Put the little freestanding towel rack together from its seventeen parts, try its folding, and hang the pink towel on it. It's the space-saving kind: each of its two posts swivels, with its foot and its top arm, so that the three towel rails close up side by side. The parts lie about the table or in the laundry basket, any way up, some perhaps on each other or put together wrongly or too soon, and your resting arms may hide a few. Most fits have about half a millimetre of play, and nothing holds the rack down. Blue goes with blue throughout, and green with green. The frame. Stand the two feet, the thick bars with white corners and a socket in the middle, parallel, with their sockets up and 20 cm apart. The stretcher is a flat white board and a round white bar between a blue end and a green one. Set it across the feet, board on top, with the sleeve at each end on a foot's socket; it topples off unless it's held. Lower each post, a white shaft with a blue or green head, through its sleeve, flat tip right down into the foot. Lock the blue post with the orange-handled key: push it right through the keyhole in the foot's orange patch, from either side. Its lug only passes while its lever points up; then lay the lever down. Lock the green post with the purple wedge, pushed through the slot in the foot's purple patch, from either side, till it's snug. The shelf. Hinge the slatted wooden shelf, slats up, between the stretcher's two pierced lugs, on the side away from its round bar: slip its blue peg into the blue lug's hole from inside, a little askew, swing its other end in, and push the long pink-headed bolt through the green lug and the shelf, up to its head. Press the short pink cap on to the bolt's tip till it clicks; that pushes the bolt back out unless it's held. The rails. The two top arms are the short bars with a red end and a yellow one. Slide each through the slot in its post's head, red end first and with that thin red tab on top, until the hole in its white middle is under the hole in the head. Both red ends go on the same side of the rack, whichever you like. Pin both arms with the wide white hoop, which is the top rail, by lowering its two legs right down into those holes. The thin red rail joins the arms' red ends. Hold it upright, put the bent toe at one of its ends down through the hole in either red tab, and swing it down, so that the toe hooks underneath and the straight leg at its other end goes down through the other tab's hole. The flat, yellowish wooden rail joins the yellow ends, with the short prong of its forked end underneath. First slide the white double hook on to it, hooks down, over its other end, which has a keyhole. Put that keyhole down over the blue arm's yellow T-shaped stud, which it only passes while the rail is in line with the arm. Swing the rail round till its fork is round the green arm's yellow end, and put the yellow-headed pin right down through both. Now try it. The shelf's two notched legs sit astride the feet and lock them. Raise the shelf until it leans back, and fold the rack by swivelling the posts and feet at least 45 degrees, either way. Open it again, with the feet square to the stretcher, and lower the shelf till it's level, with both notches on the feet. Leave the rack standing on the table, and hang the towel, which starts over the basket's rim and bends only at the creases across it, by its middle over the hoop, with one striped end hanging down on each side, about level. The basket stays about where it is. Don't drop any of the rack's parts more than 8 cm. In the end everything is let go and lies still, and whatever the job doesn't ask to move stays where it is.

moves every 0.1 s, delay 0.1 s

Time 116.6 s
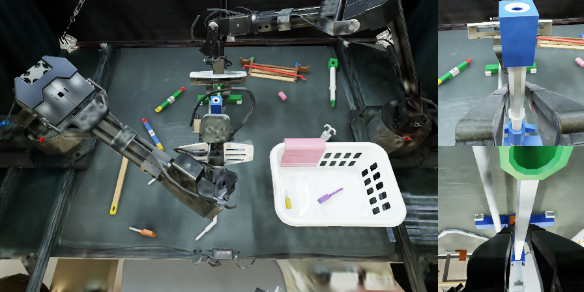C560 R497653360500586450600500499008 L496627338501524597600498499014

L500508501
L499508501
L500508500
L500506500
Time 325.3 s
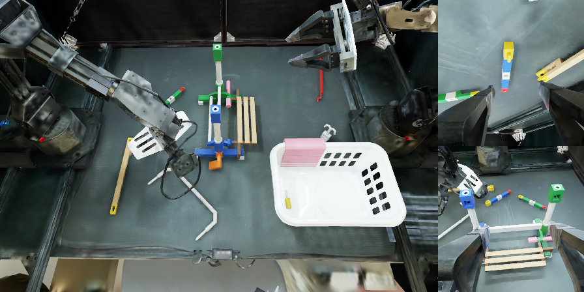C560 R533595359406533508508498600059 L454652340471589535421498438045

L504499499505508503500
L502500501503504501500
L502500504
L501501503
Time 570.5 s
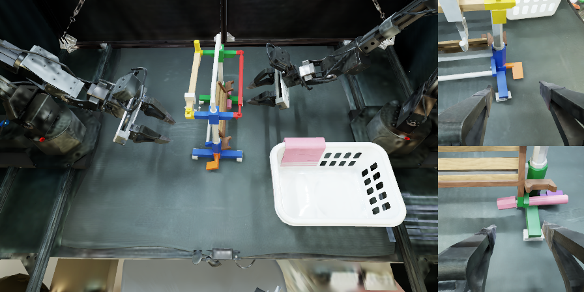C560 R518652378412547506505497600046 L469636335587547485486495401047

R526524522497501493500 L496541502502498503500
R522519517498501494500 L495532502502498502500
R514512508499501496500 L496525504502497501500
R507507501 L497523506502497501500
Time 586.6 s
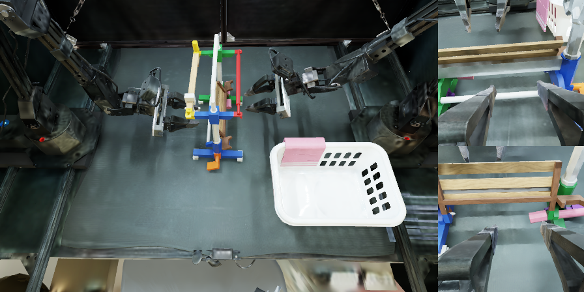C560 R515645366409541505505499600035 L484646356598519498497502400035

R485491491500499502472 L512496509499500495472
R484490493501499503492 L510497508499500496492
R486492494 L509497506499500497500
R488494494 L507498506499500498500
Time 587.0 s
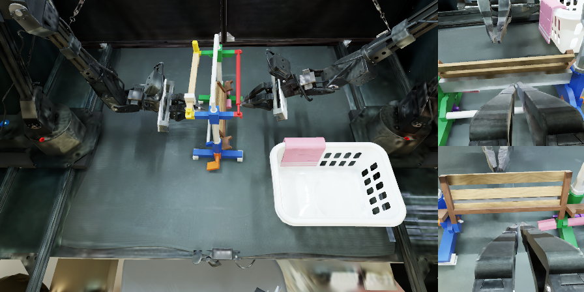C560 R512644363408540504505500600000 L488644359599513497496502400000

R488495494 L507498506498500498500
R487494494500499502500 L507498506498500497500
R488495494 L507498507499500497500
R490496495 L504499505
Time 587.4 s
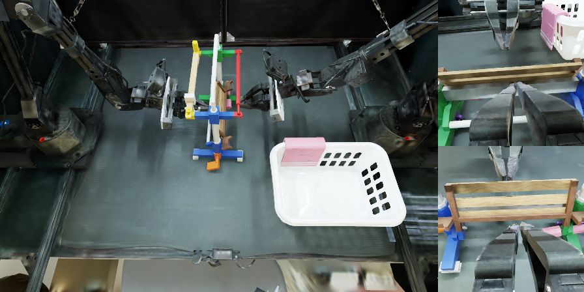C560 R509642362408539504505500600000 L490643360599510496496501400000

R493497496 L503500504
R494497498 L501502502
R495498498 L501501502
R494498498 L500502502
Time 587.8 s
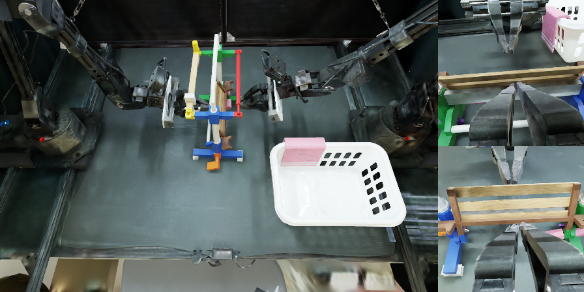C560 R509642361408539504505500600000 L491643361600509496495501400000

R494497498 L500502501
R496499498 L500501502
R498499499
hold
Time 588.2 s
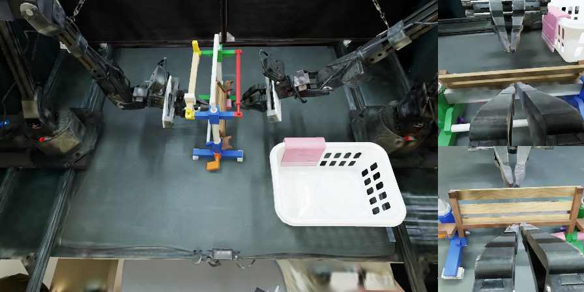C560 R507642361408539504504500600000 L491643361600509496496500400000

hold
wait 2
L506501500
R500499500 L513500500
R500500499 L515498498
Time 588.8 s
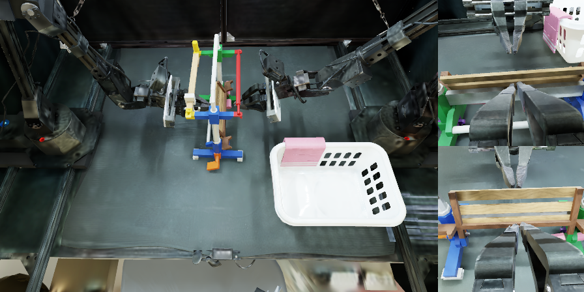C560 R507642361408538504504500600000 L492643362600508496496500400000

L514497496
L513496495
L513495495
L514495495
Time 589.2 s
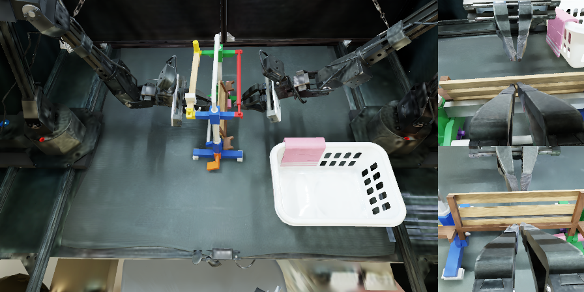C560 R507642361408538504504500600000 L497642362600509497497500400000

L514495496
L514495495
L515496495
L510499496
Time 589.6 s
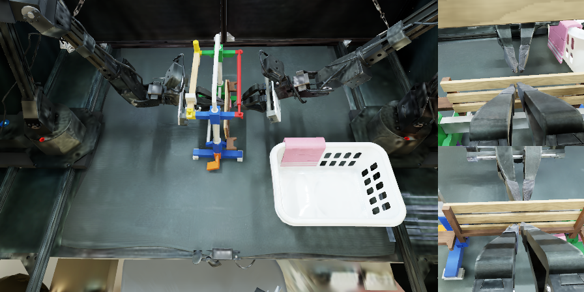C560 R507642361408538504504500600000 L502641362600509497497500400000

L505500496
R508503500 L502500496
R515506500 L501499496
R523512499 L489501497
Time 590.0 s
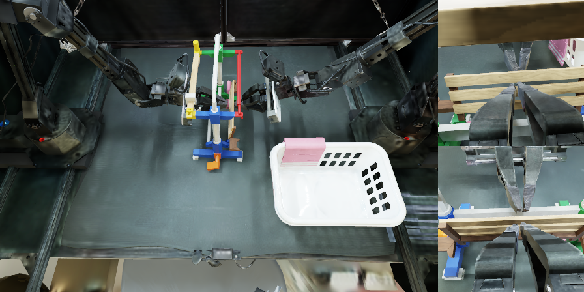C560 R508642360408538504504500600000 L503641362600509497497500400000

R527517500 L477503497
R526522502 L469504499
R525527503 L465502501
R521531503 L465501503
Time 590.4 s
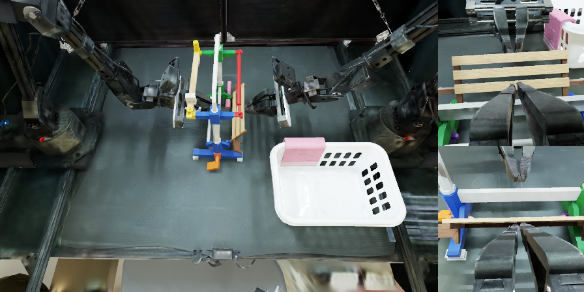C560 R514646359407537503502499600000 L496643361599509496496499400000

R517530502 L464501502
R514528502 L476500501
R511524502 L487499500
R509522503 L494498499
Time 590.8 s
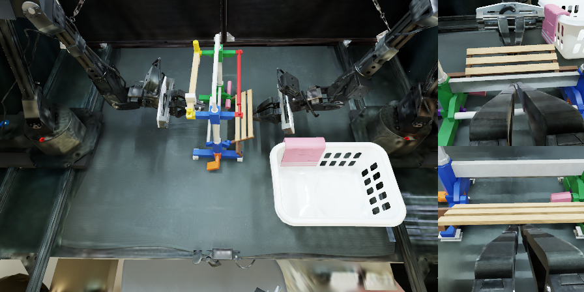C560 R518654359407537503502499600000 L487644362600509496496499400000

R509521503 L496498500
R508519502 L496499500
R506517503 L496498500
R506517502 L497500499
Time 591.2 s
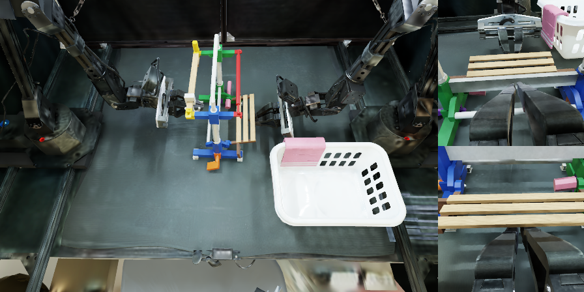C560 R519660359407537503503499600000 L487643361600509496496499400000

R506518503
R511513502
R515507502
R518504502
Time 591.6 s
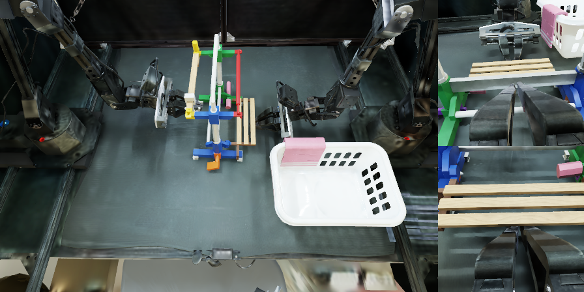C560 R520664359407537503503499600000 L486643361600509496496500400000

R519505501
R518505500
R518505500
R517505500
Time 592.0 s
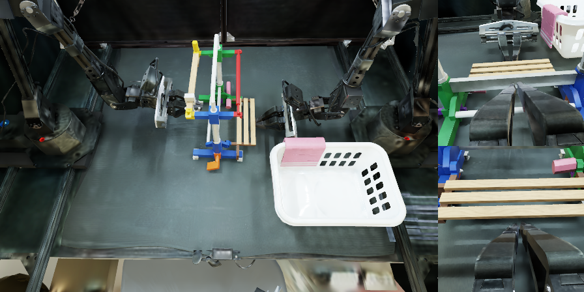C560 R523663360407536503503499600000 L486643361600509496496500400000

R517504501
R514505500
R512506500499500497500
R510506500499500497500
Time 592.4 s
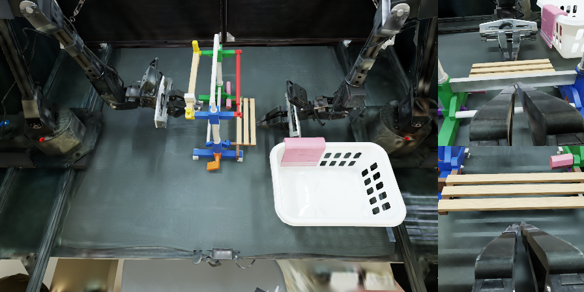C560 R525663360407536503503499600000 L486643361600509496496500400000

R510505500
R510505500499501497500
R509505500
R507504501
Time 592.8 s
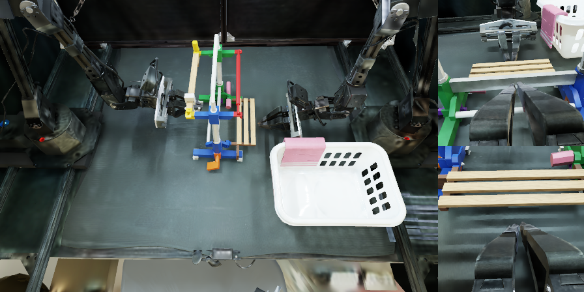C560 R526664360407537503503499600000 L486643361600509496496500400000

R504502501
R502501500
hold
hold
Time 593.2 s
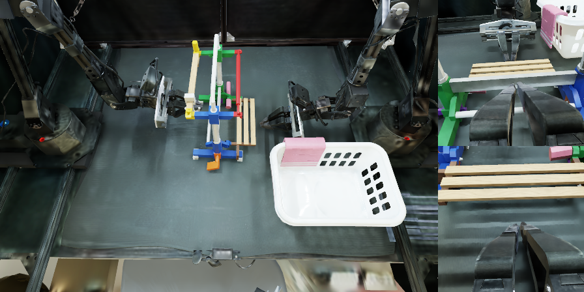C560 R528665360408538503503499600000 L486643361600508496496500400000

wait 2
R506488500 L488500501
R512476499 L475502502499499501500
R509466495499498501500 L475496500502500502500
R504461490498496501500 L481490497505501504500
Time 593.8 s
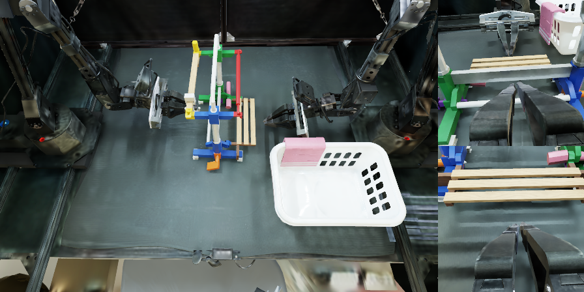C560 R530660359408538503503499600000 L481644361599509496496500400000

R502469491498495501500 L488490495505502505500
R500469490500495500540 L493489495506502506540
R498466491501495499540 L496488493507502507540
R497468491502495499537 L498489493505502506540
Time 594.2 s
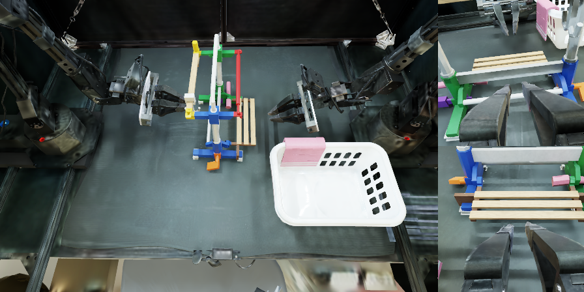C560 R532648356408539497498501600020 L477639360599515495494507400020

R497469489503495498518 L498485492505501507530
R498467486504495496506 L497482493506500508516
R502472481504497493500 L496475494506499508506
R505477479504498491500 L496472496504498507500
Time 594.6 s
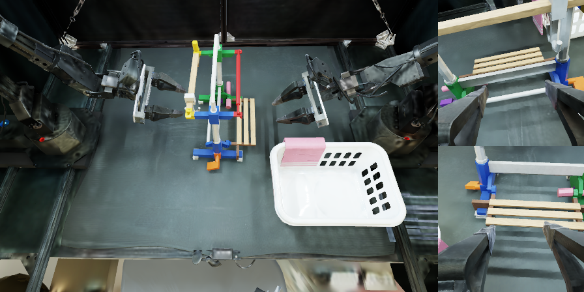C560 R534639352410544494493499600048 L475633358597524496492515401059

R508483476502500490500 L496466499501496506500
R510484476502502491500 L495463499499495505500
R512487476501503492500 L493460499497493504500
R513487475500503492500 L492459498496493503500
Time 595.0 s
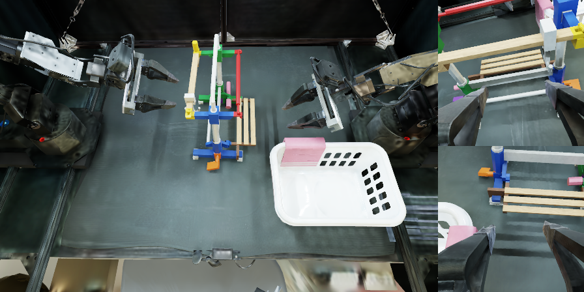C560 R539636344417555496494498600048 L471622357595531501496516401059

R508489482499503494500 L495468498495495502500
R509488483498504496500 L492469499494494501500
R511487484498505497500 L489465500492493501500
R511486483499504498500 L489465499493494501500
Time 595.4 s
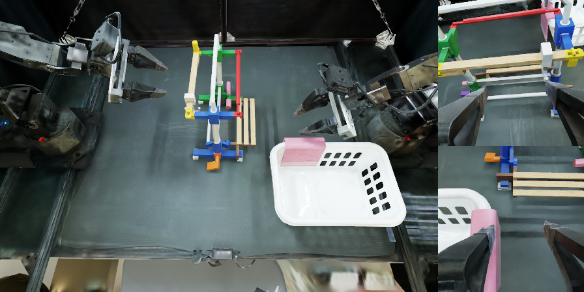C560 R545634339422562500500499600048 L467612357594534507503510401059

R512486485500503499500 L486466499492494501500
R513485487500504501500 L482466500492493501500
R514485487500503501500 L481467500492493500500
R507487490 L489476500495496500500
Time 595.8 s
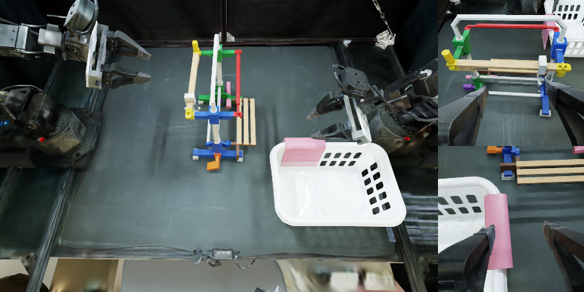C560 R552632335423564504505499600048 L460601356593536511512499401059

R508489490500501503500 L497487500
R511490490499501504500 L502491501
R513492488500498503500 L504493501
R510495491 L505494501
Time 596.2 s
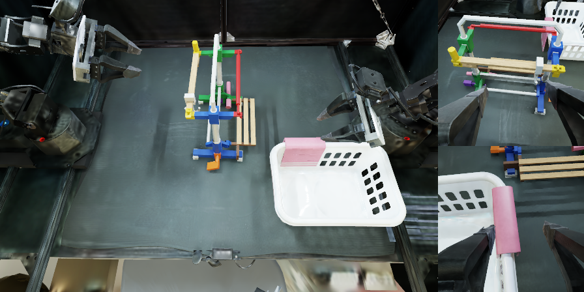C560 R556630332422562505506500600048 L457598356592536512514496401059

R507496493501499502500 L505494501
R507498494501498503500 L505493501
R506498493501497503500 L504497501
R506498494501497503500 L502499501
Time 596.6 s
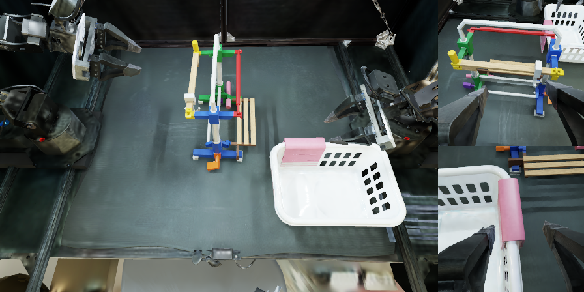C560 R560629331420560503504501600048 L457596356593536511514496401059

R506498494501498503500
R505497494501498503500
R503497494501498503500
R501497496
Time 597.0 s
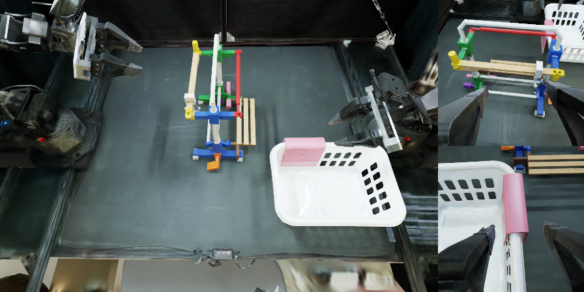C560 R563630329419558501501501600048 L458596356593536512514496401059

R500497497
R499496497
R499496497
R498496497
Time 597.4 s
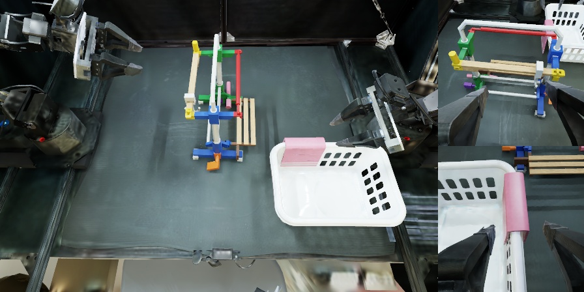C560 R563630329418558500501500600048 L458596356593536512514496401059

R498497497
R498497497
R499497497
R499497497
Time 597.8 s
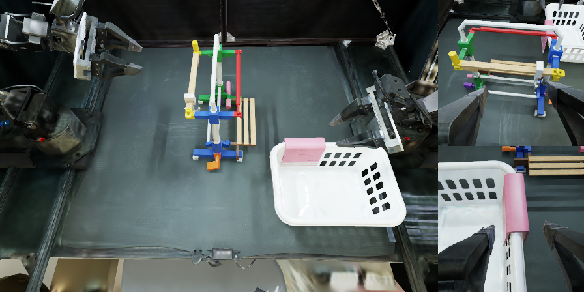C560 R563630329418557501501500600048 L458596356593536512514496401059

R499497498
hold
hold
hold
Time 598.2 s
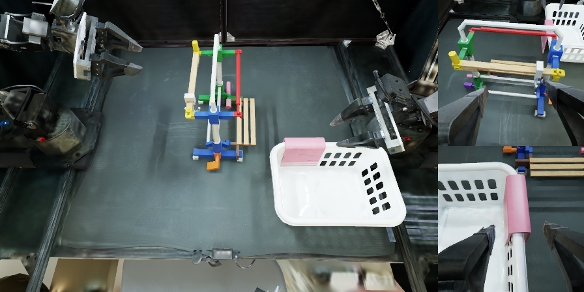C560 R563629329418557501501500600048 L458596356593536512514496401059

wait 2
R491507501
R481513502500499500500
R476519504
R478521505
R483519503
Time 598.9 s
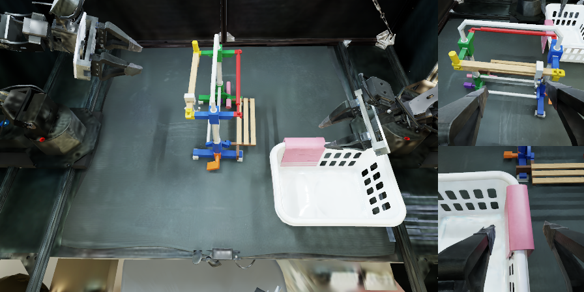C560 R556632329417556500501501600048 L458596356593536512514496401059

R487517502
R490514502
R493513503
R495511503
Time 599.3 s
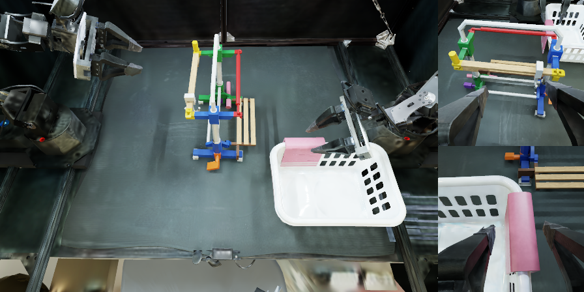C560 R550636328417556499500501600048 L458596356593536512514496401059

R496510503
R496509503
R496509503
R496508503
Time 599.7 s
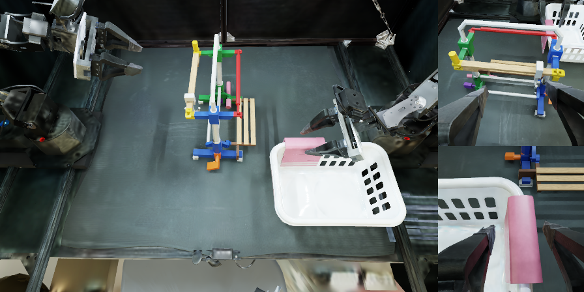C560 R547638328417556499499500600048 L458596356593536512514496401059

R499506503
R501503503
R502501502
R502502502
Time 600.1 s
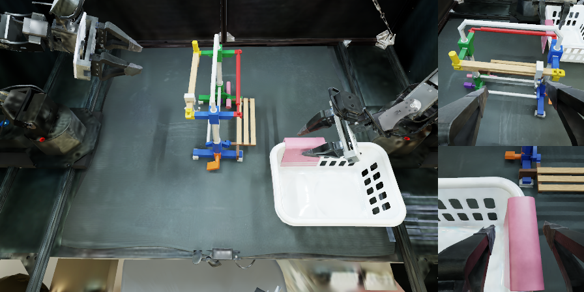C560 R546640328418557499499500600048 L458596356593536512514496401059

R502502503
R502502503
R502502503
R503502502
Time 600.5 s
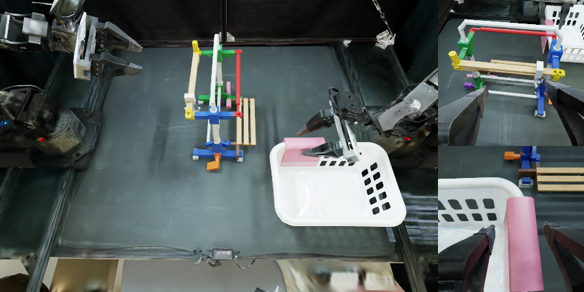C560 R546640329418557500499500600048 L458596356593536512514496401059

R502501501
hold
hold
hold
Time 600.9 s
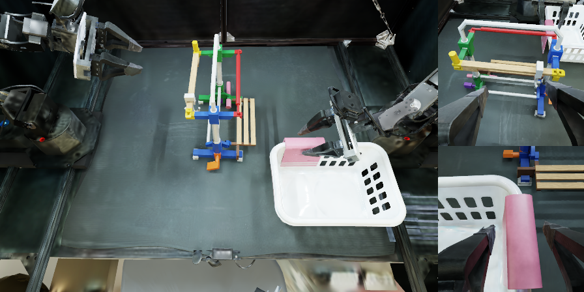C560 R547640329418557500500500600048 L458596356593536512514496401059

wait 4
R500500501500500500460
R500501500501499500460
R500500500501499500466
R500500500500500500470
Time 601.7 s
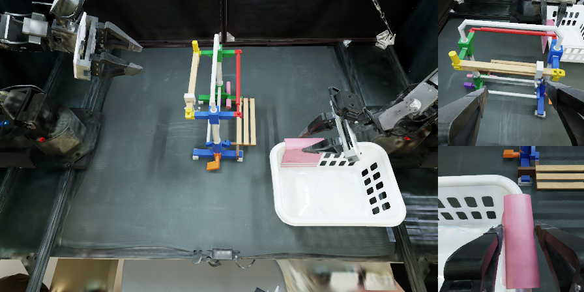C560 R547640329418557499499500600031 L458596356593536512514496401059

R499500500500500500470
R500501501500500499470
hold
hold
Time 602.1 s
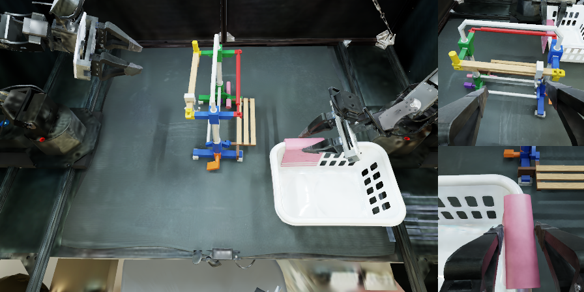C560 R547640329418557499499500600031 L458596356593536512514496401059

hold
hold
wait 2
R499491500
R499483499
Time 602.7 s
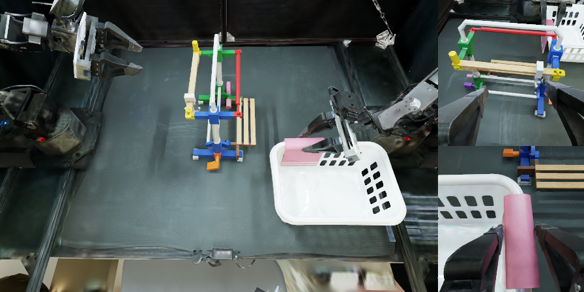C560 R547640329418558499499499600031 L458596356593536512514496401059

R499485499
R498490499
R498495498
R497495498
